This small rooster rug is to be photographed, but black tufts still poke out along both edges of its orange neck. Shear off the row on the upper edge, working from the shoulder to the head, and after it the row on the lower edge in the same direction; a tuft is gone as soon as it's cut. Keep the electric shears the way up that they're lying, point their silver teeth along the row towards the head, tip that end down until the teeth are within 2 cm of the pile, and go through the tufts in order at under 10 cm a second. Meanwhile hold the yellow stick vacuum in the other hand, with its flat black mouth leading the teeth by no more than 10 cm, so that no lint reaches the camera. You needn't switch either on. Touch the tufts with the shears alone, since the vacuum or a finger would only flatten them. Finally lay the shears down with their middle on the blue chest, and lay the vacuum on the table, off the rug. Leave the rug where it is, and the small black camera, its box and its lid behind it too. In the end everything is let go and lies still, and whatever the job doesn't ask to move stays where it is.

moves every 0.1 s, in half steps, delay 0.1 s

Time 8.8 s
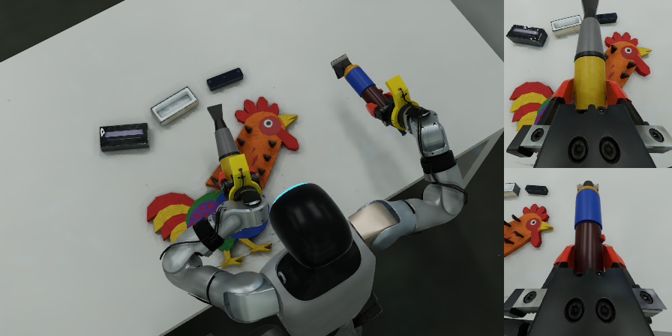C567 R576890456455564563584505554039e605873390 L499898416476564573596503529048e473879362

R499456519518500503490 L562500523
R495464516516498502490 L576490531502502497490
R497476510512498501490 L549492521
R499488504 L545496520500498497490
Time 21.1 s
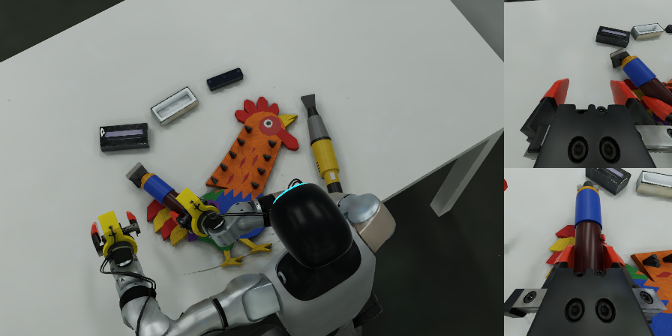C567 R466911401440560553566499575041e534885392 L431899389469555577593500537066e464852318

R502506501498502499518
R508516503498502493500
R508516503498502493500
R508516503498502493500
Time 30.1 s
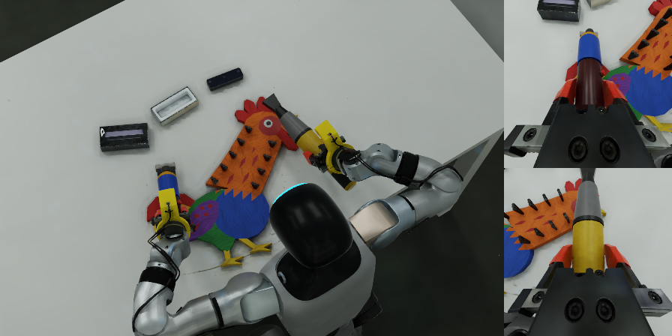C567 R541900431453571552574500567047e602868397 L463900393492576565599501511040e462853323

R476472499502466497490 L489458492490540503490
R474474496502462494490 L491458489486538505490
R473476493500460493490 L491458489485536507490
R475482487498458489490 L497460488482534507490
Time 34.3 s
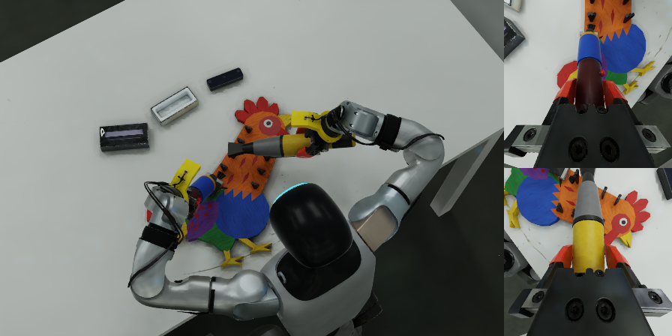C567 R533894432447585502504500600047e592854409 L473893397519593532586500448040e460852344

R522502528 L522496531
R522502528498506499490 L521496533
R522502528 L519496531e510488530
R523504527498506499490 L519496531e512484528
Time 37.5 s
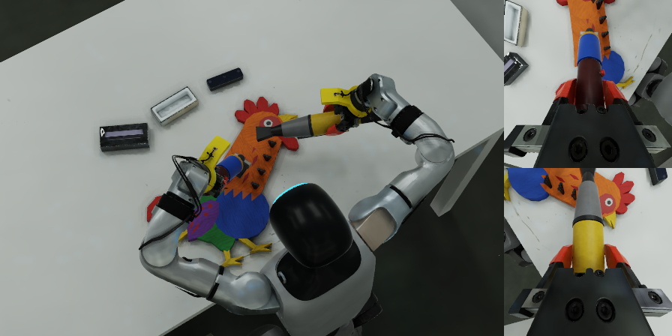C567 R548891440449586496492500600047e596849405 L485883401520593532582501443040e464841351

R487498453499484504490 L511506441497510498490
R490500460498488506490 L517514450496510495490
R495504466498492503490 L513512455498506496490
R495506466496494502490 L509510457
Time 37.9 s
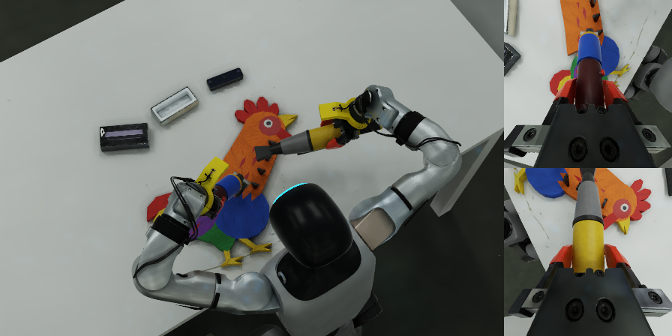C567 R547891433449586491483500599047e598845402 L485884391521593531581501441040e462840341

R496506472498496503490 L513508465498506496490
R498504476498498503490 L510508473
R498504479496498502490 L509508477
R496504482 L511506478
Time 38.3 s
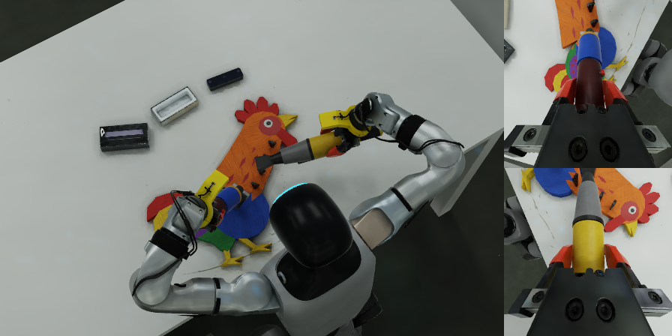C567 R547892429448585490480499598047e599843400 L485885386521593531580502440040e462841336

R499506484496498502490 L511506481
R502508484 L510506483
R503508482 L509506481e504494481
R501506486 L507506488e505492484
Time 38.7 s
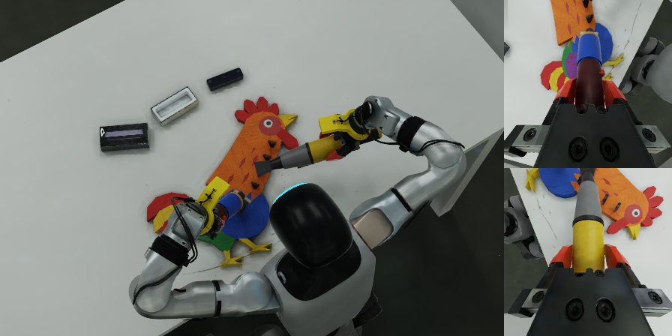C567 R547892427448585489478498597047e599841399 L486885383521593531579502439040e462841333

R501504491 L509508491
R499504494 L510512493494502495490
R502504497 L506508495495502496490
R502504497 L507504498
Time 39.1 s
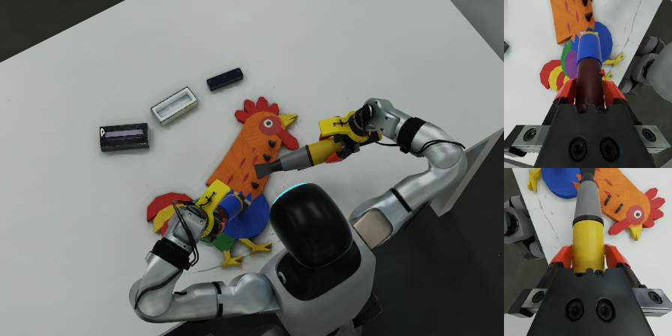C567 R546892426448585489477498597047e599840399 L486885382521593531579502439040e463840332

R502504497 L505504496
R502504497 L504504498
L504502498
hold
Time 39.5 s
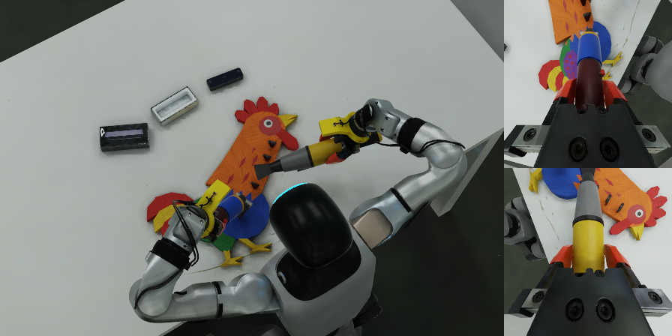C567 R547893426448584488479500598047e599840399 L487886382522593530579501439040e463840332

hold
hold
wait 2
R504506508500498497490 L504518508501502498490
R507510518 L508536516
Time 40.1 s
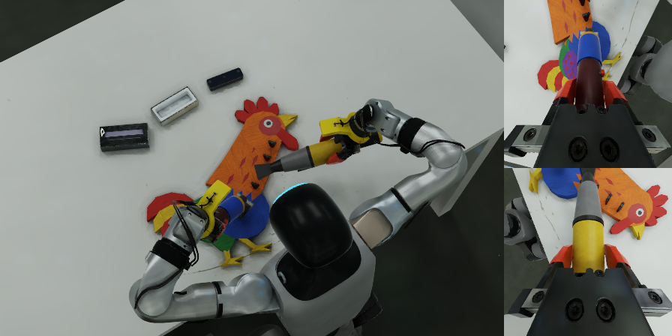C567 R547893426447584488479501598047e599841399 L487887382523593529579499439040e462841333

R513510529501500498490 L512536528502502497490
R517506535504504498490 L514522535
R516502532504506501490 L513506539
R519500529503506500490 L513500539
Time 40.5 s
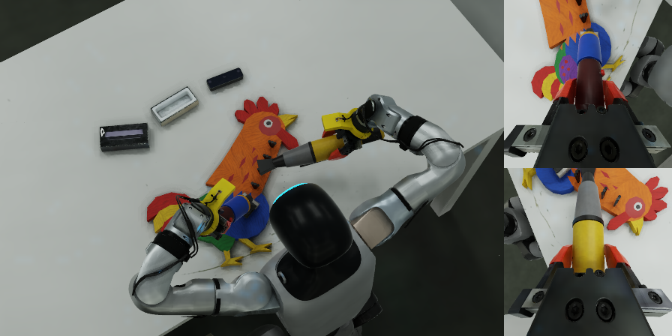C567 R549895430448584489481502598047e599844400 L490892386525593528577498437040e462842338

R517498527503506500490 L512496538
R519498529503508500490 L512496538
R517498527503508500490 L510494540
R516498529503508500490 L512492541503496500490
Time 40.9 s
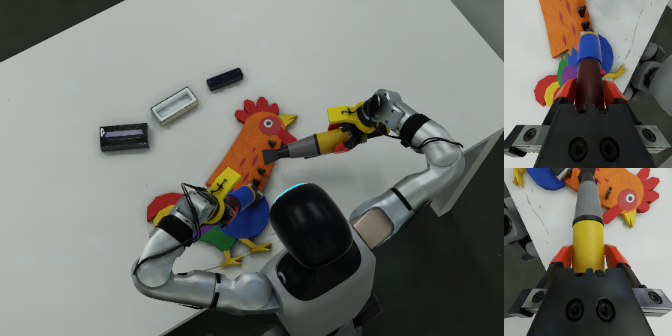C567 R552895435447584492487501599047e599845401 L493893392525593528577498437040e463842346

R517500527501506498490 L512490541
R516498529501506498490 L512490541
R518496530503508500490 L512490541
R519496529503508500490 L512490541
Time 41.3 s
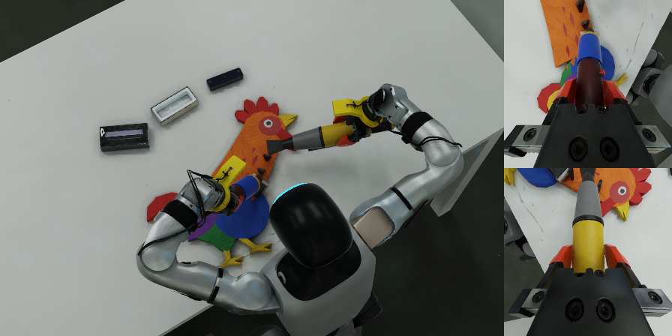C567 R555895439447584494491502600047e599846401 L495893399525593527578497437040e465841353

R519496529503508500490 L512490541504496501490
R517496527503508500490 L512490541504496501490
R516496529503508500490 L512488541504496501490e514510532
R516496529503508500490 L511486543506496499490e514512532
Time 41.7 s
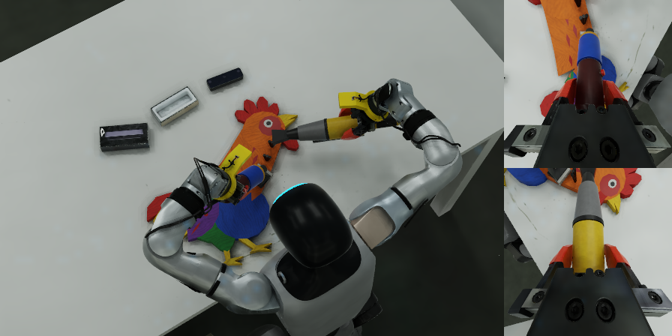C567 R558895443446584497497501600047e598848402 L498893405525593527579497438040e468842359

R516496529501508498490 L511486543506496502490
R518496530502510497490 L508486543508498503490
R516496529502510497490 L508486543506498502490
R519496529502510497490 L507486545506498502490
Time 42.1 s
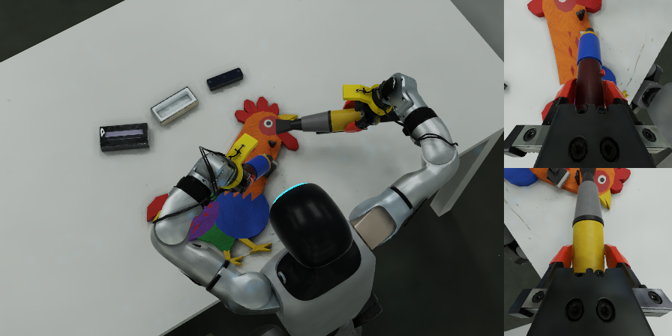C567 R560895448447585500503501600047e597850404 L501893411525593527579496439040e471843365

R517496525501508498490 L507486542506498502490
R515496523501508498490 L504486538506498502490
R513496519501506498490 L502486531506498502490
R509494514 L501480526506498502490
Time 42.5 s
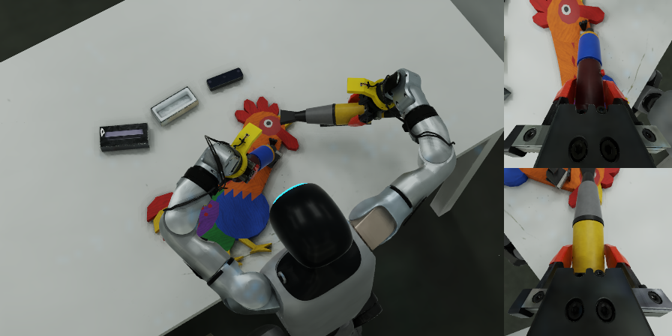C567 R562895451447585503507502600047e597851405 L504894416525593527579496439040e474843369

R507494510 L500476520506498502490
R504492508503502500490 L500472517506498502490
R503492510 L499472514
R503490510 L498474513
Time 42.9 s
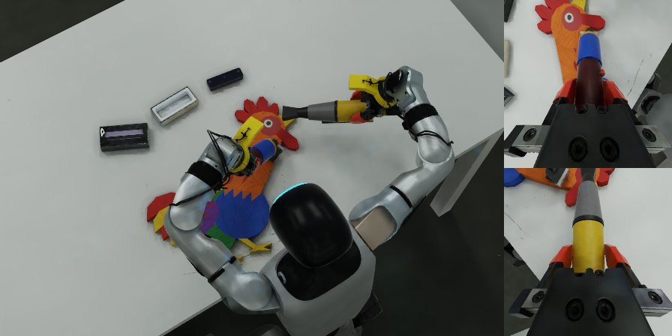C567 R563895452447585503509502600047e596852406 L504891418525593528580496440040e476842370

R504492508 L497478510
R502494504 L496484509
R500496503 L495486506
R500496503 L495486506505500504490
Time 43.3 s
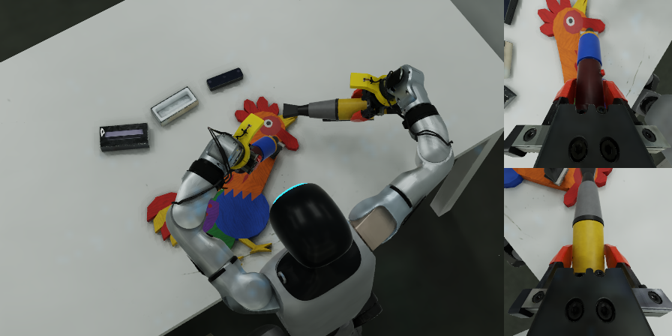C567 R564894453447585504509501600047e596852406 L505890419525593528580496440040e477841371

R500496503 L495486506505500504490
R500496503 L495486506505500504490
R500496503 L496490505
R499498502 L499494502
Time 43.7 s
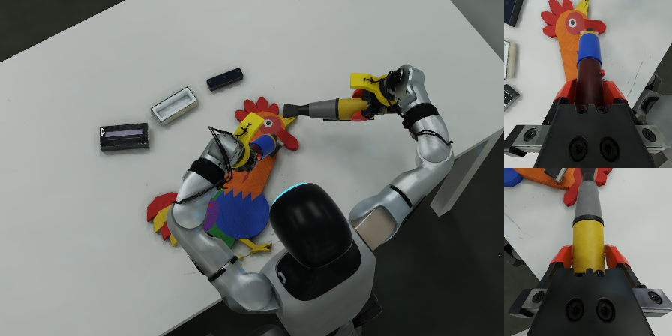C567 R564894453447585504509501600047e596852406 L504889420524593529580498440040e477841371

L499496502
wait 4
R500502503502506501490 L500504493505498496490
R502506504502512504490 L498510486512496494490
R506512505502522507490 L500522470522494487490
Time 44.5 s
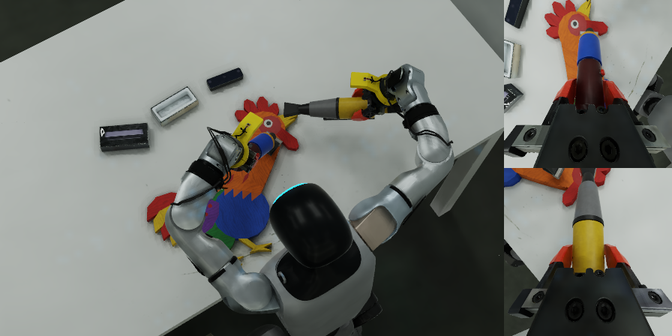C567 R565895454448585506512500599047e596852405 L502889419523591534582501442040e474843367

R505514506503528512490 L509528457529496481490
R506514509504532515490 L513526452535494479490
R502514511505534516490 L519522454539494477490e448574415
R502512511505534516490 L519520457540494475490e460574409
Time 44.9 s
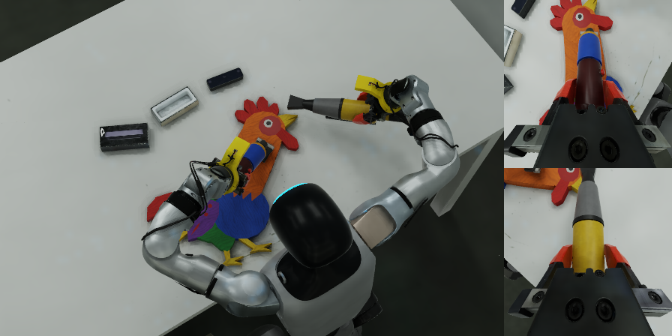C567 R567899454445582517529500596047e599851402 L499897411529581550586500450040e464852354

R503512512507534515490 L515514459544494477490
R502512514508534516490 L509508464549494481490
R504512515508536516490 L511510461550494479490
R502514514508534516490 L517508463548496478490
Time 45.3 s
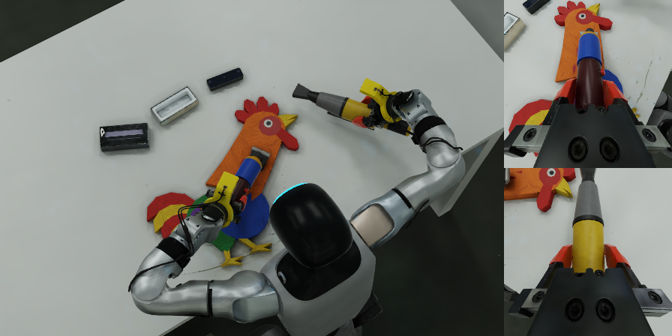C567 R569903455445577531549500587047e601850400 L497904402531565569591500458040e460862337

R502512514507532515490 L518506466545498479490
R502506511505522511490 L521496478535502483490
R501512508504516508490 L521496485527504487490
R502522507502512507490 L519502491521502488490
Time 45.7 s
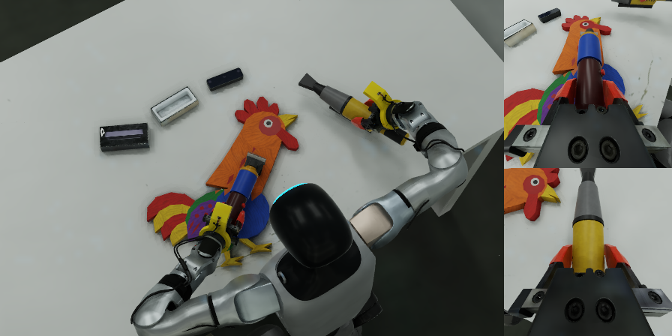C567 R569906456446573542561500579047e602851399 L497906398533548581592502462040e461866325

R503526502502510507490 L515512486514500488490
R506524502502506501490 L518510489507502490490
R509520504 L519502494506504492490
R506520502 L522502497504504491490
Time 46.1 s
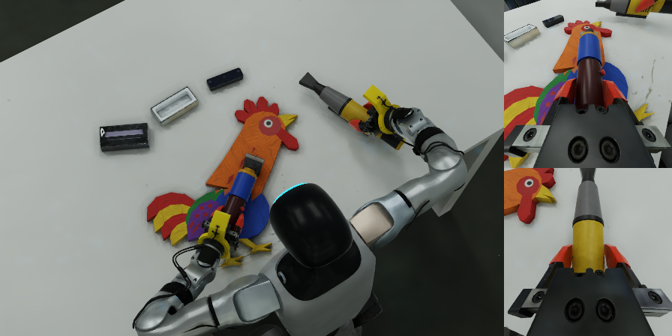C567 R568910456445571544564502577047e602854399 L496909397532544584593503463040e462868324

R509518501 L522506494503504490490
R507518500 L520506493501504491490
R506514502 L520504493501504491490
R505508504 L521502491500502493490
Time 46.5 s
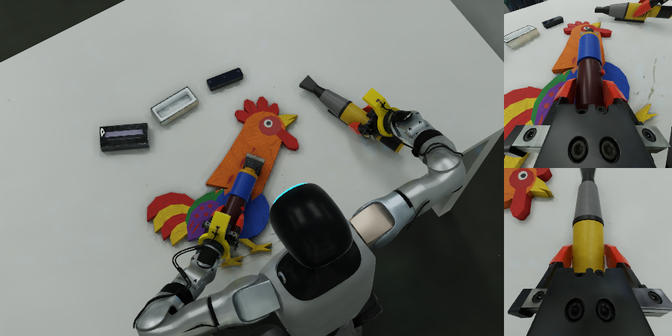C567 R569913456446572544564502576047e602856399 L496910398533543584593504462040e462869324

R505502504 L521502491499502492490
R506502502 L521502491499502492490
R504502501 L521502491499502492490
R504502501 L521502491499502492490
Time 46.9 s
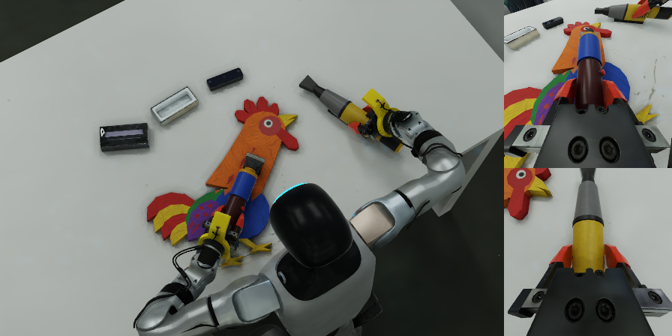C567 R569913457446572544564501576047e602857399 L497911398532542585593503463040e462870324

R503502500 L519500491498504493490
L513500492499504494490
L508500496
hold
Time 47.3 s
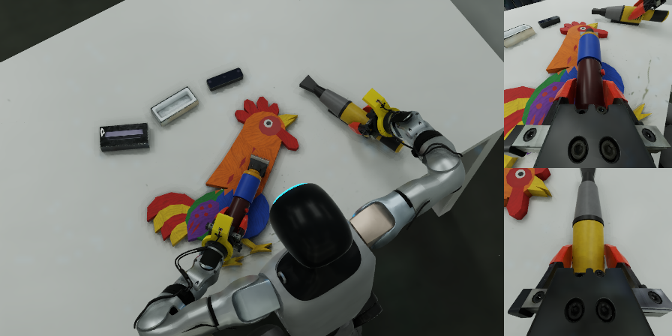C567 R569913457446572544564501577047e602857399 L499911397535542584592500462040e462870324

hold
hold
R503502500500500500525 L500498500500500500523
R503502500500500500525 L500498500500500500523
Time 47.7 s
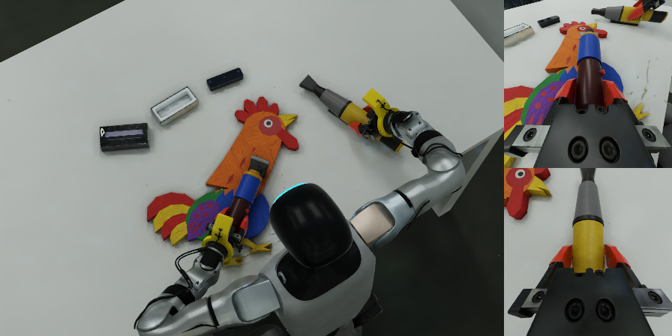C567 R569913457446571545564501577051e602857399 L499910397535541584592500462043e462870324

R503502500500500500521 L498502499499500502519
R502504497 L494516495493498502500
R502504497 L494514495495498504500
R502504497 L495512496
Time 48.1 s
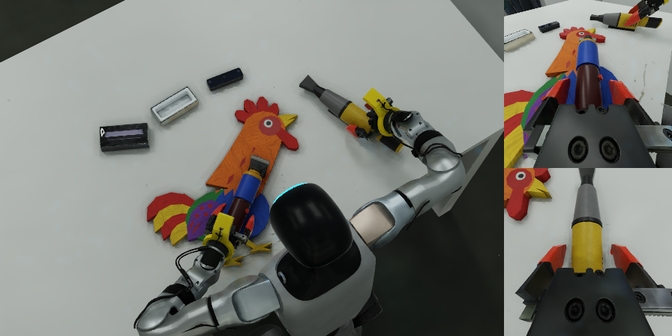C567 R569913457446571545564500577072e602856399 L500909397536540585592500461062e462870324

L497508498
R501482498 L498484499
R498462499 L498462499
R497432498 L502430501
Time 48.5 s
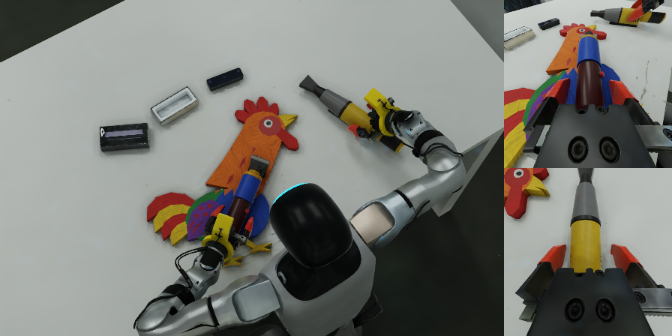C567 R571910457448572546565498576072e602853399 L499908397535541584592502461062e462867323

R490414497496500505500 L504412501
R490438497498502506500 L506436499
R487472498497502508500 L507472498498500493500
R490496497497500508500 L504496501
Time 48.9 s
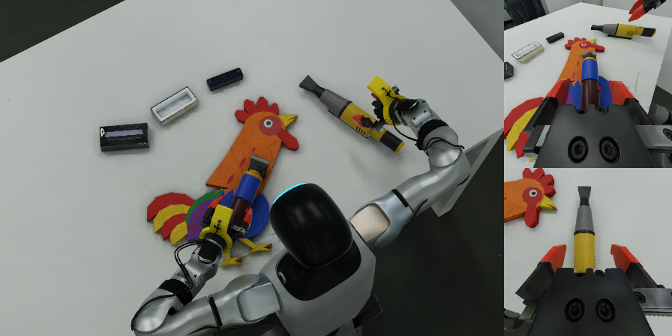C567 R570900457448572545565499576072e601845398 L499897397535541584592501461062e461860322

R494498501
hold
hold
hold
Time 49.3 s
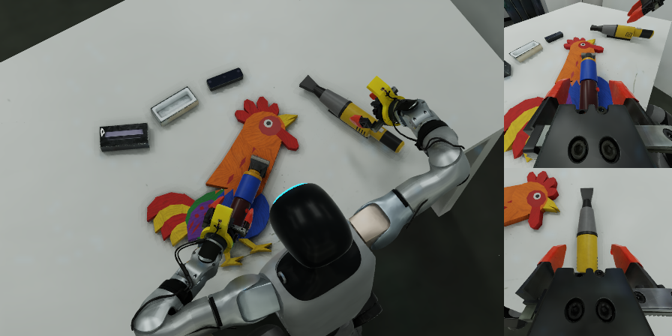C567 R570900457447572545565500576072e601845398 L499897397535541584592500461062e461860322

hold
hold
hold
hold
